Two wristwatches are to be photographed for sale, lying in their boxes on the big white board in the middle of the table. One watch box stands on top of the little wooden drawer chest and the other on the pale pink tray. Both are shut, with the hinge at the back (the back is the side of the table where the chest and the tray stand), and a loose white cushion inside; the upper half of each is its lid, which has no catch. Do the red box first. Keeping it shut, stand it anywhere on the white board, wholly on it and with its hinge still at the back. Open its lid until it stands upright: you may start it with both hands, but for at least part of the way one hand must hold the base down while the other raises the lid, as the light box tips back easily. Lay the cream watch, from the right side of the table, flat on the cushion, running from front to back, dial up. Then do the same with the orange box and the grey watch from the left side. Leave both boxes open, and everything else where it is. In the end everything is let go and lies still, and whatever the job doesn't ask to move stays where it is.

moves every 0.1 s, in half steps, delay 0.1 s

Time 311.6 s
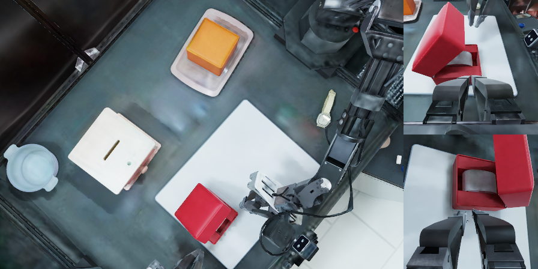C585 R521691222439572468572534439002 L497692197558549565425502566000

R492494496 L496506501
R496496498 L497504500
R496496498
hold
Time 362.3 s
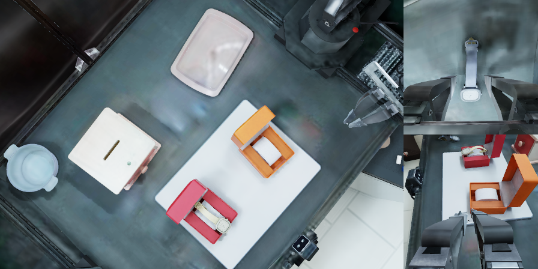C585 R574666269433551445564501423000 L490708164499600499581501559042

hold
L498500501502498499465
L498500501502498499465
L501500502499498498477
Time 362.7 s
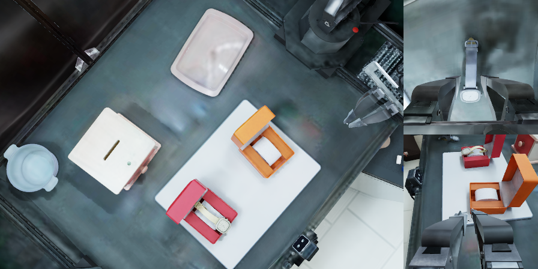C585 R574666269433551445564501423000 L490708164499600499580501559021

L503498500499500498494
L500498500500500500494
L501498502500498500494
L500476500
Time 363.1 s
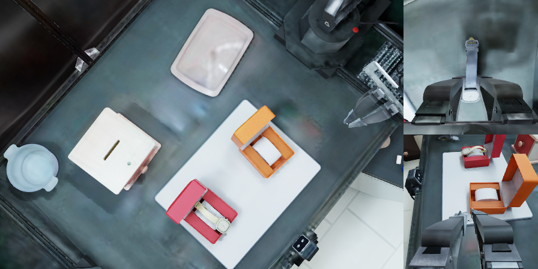C585 R573666269433551445564501423000 L490708164499600499581501559013

L500452500
L506416501
L507392502
L508420501
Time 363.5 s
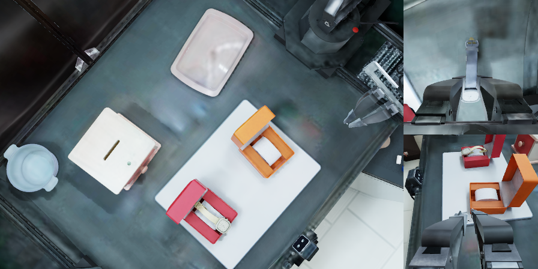C585 R573666269433551445564501423000 L489699164498600499580502559013

L508460501
L508486501
L508492501
L511492501
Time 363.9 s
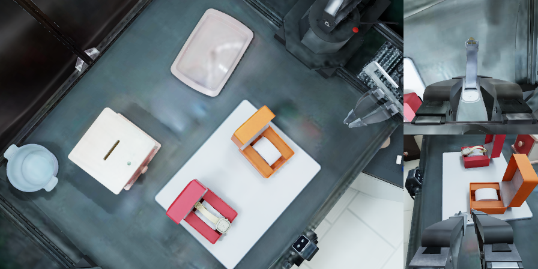C585 R573666269433551445564501423000 L489693164498600499580502559013

L510494500
L507496499
L503498500
hold
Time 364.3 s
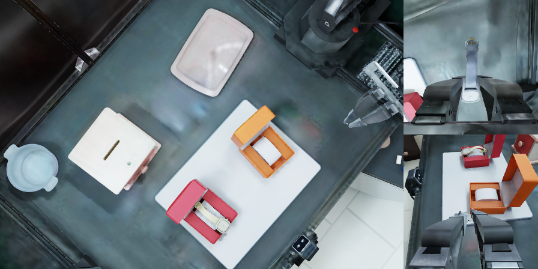C585 R573666269433551445564501423000 L490692164499600499580502560013

hold
L516494526502496499490
L529488551500490500490
L548484593500482500490
L561480621500478500490
L568478636500480500490
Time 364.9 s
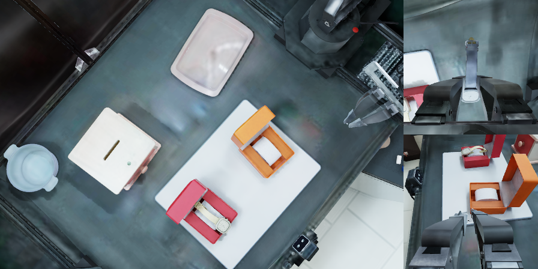C585 R573666269433551445564501423000 L496690174500600499576501565013

L570480637500486500490
L571486636502490499490
L572488637503494497490
L572490637503496497490
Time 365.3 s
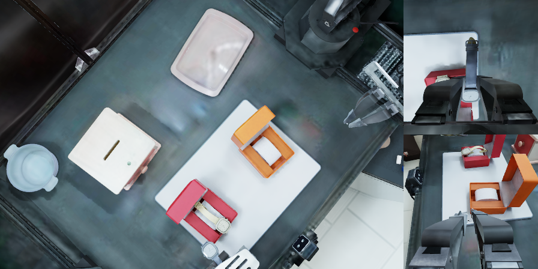C585 R573666269433551445564501423000 L510686197501600499570500572013

L571492639503498495490
L571492639505502493490
L572492640506504492490
L572492640509506490490
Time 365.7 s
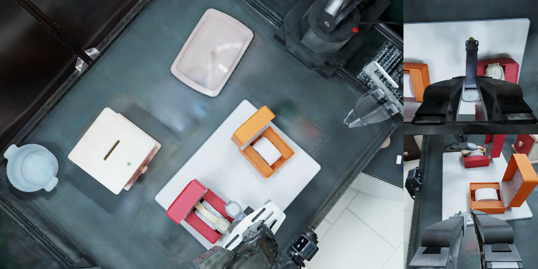C585 R573666269433551445564501423000 L523686220504600501570497572013

L571490639511506488490
L568494638514506489490
L563496635514508489490
L537512607511506491490
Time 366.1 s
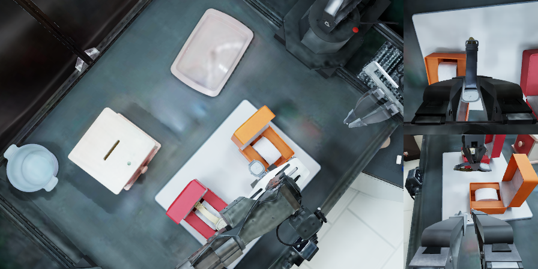C585 R573666269433551445564501423000 L537687244510599507572488568013

L511528582506502495490
L500530550
L497524531
L498514517
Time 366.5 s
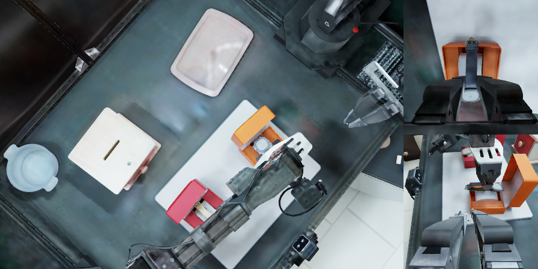C585 R574666269433551445564501423000 L540694256511599509573486567013

L499510511
L497504505
L494498505
L494492505
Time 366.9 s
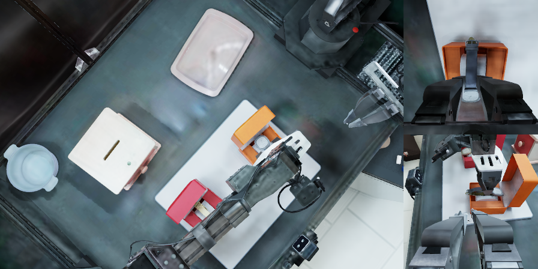C585 R574666269433551445564501423000 L540697257513599510573484567013

L495490504
L495490504
L494490505
L495488507
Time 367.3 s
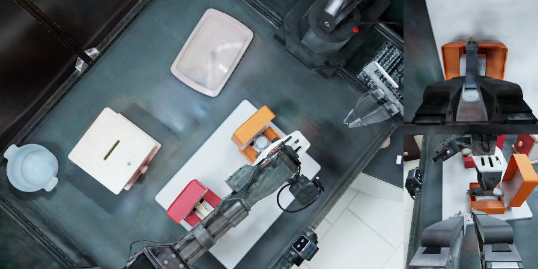C585 R574666269433551445564501423000 L540697257512599509573485567013

L498490504
L501488502
L503488500
L501490502
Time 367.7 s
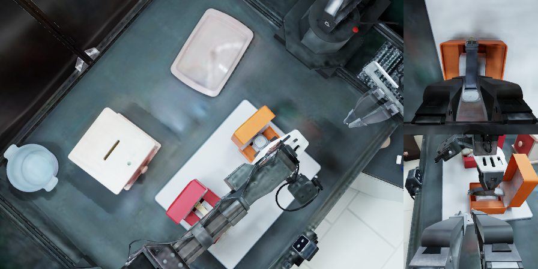C585 R574666269433551445564501423000 L539697258512599509573485567013

L500494500
hold
hold
hold
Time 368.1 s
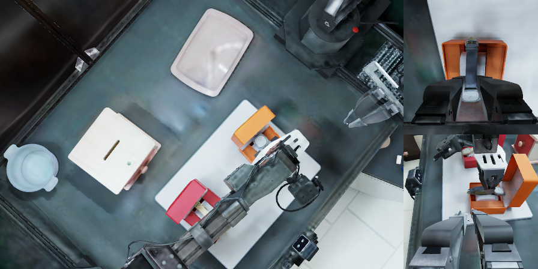C585 R574666269433551445564501423000 L540696258513599510573484567013

hold
hold
L502500499500500500522
L500500500500500500522
L500500500500500500517
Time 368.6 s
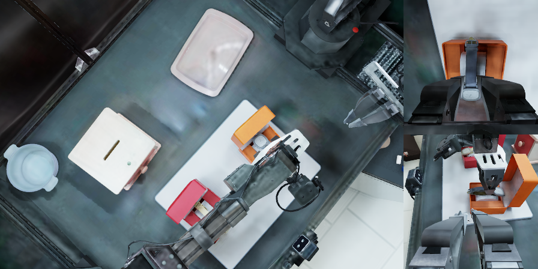C585 R574666269433551445564501423000 L540696258513599510573484567024

hold
hold
hold
hold
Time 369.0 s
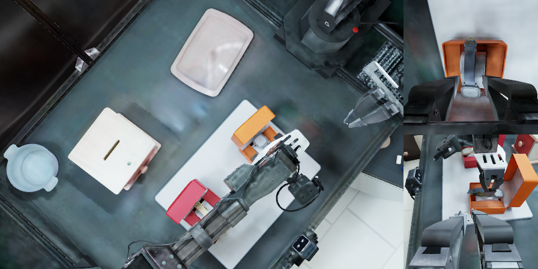C585 R574666269433551445564501423000 L540696258513599510573484567034

L502480496
L505460493
L505420481
L502394467
L476392434
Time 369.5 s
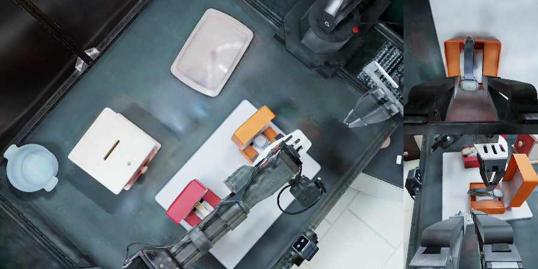C585 R574666269433551445564501423000 L539691257512599509573485567034

L451402406
L427418387
L416430380
L411444374
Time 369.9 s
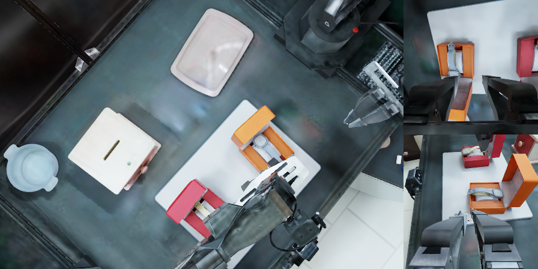C585 R574666269433551445564501423000 L529670240514599510573483566034

L407452372
L422470390
L436484410
L463504450
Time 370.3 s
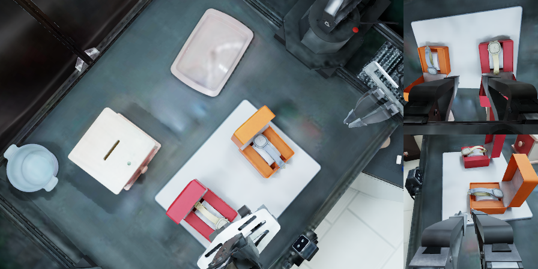C585 R574666269433551445564501423000 L514659220515598511573482566034

L485512479
L499520496497498505500
L503518500
L503520500
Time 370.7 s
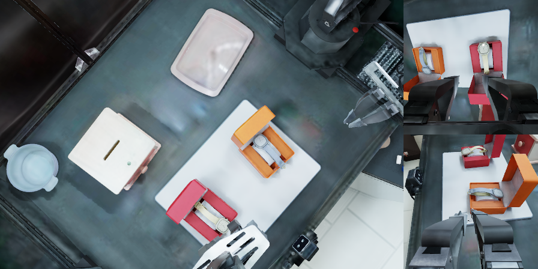C585 R574666269433551445564501423000 L510658215515598511573481566034

L503520500
L503516500
L503512500
L503506500
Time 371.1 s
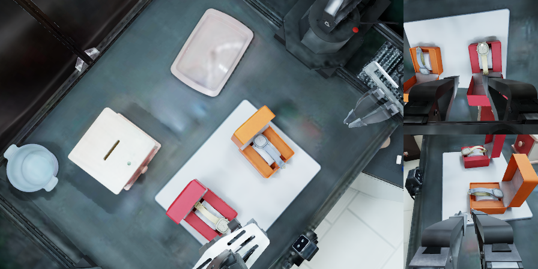C585 R574666269433551445564501423000 L510660216513599510572483567034

hold
hold
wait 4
R502500499500500500540
R500502500500500500540
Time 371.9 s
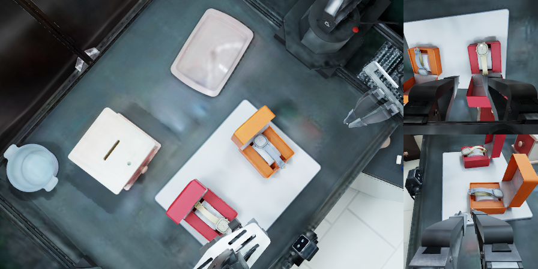C585 R574666269433551445564501423005 L511660215513599510573484567034

R502500499500500500538
R500500500500500500519
R500500500500500500507
hold
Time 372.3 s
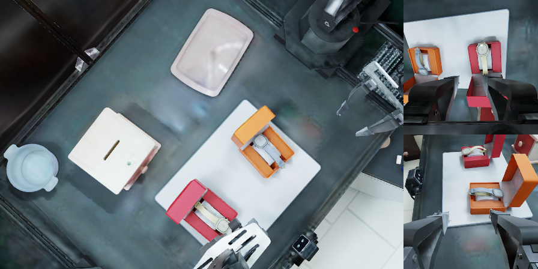C585 R574666269433551445564501423047 L511660215513599510573484567034

hold
hold
hold
hold
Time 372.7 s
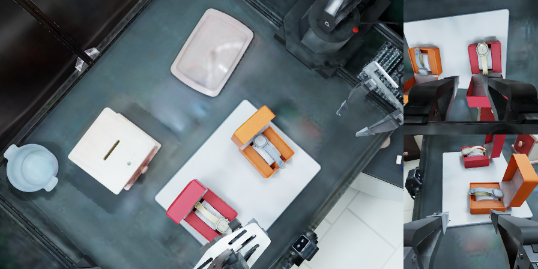C585 R574666269433551445564501423048 L511660215513599510573484567034

hold
hold
hold
hold
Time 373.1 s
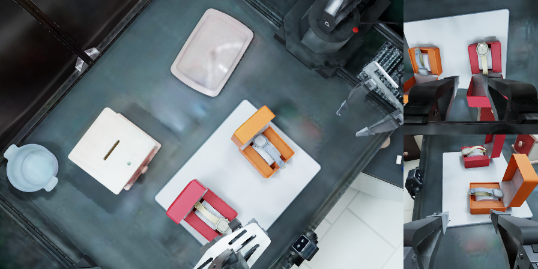C585 R574666269433551445564501423048 L511660215513599510573484567034

hold
hold
hold
hold
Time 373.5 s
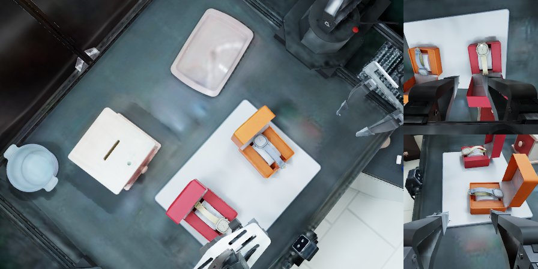C585 R574666269433551445564501423048 L511660215513599510573484567034

done
